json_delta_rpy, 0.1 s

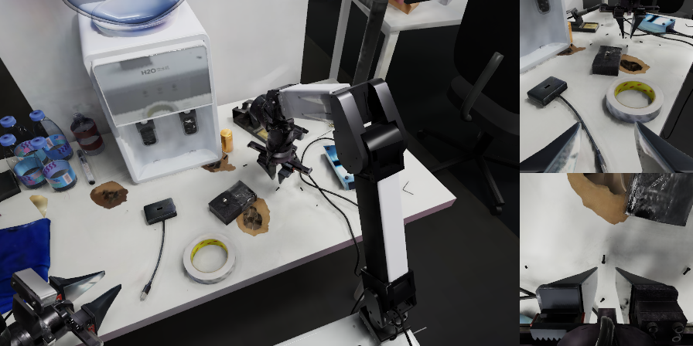R 389 -253 41, 1 0 -100, 84 54 1, 20. L 207 149 146, 51 -80 -32, -84 -54 1, 39. Camera -121 3 706, 61 -25 -75, -38 -92 0

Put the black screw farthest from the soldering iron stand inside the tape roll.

{"right": {"grip": 0.21}, "left": {"grip": 0.45}}
